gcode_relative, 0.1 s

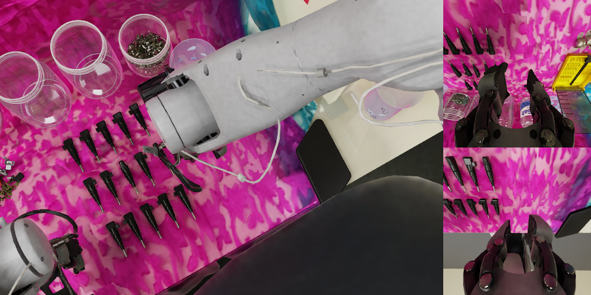R 370 -37 129, 0 -1 -100, 1 -100 1, 26. L 318 253 142, 0 0 -100, 0 100 0, 28. Camera 195 22 1050, 17 -10 -98, -49 -87 0

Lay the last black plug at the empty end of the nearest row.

T1 G91 G1 X2.3 Y-4.0 Z4.3 A0.1 B0.1 C0.0 S27.5
T2 G91 G1 X0.0 Y0.0 Z0.0 A0.0 B0.0 C0.0 S27.9
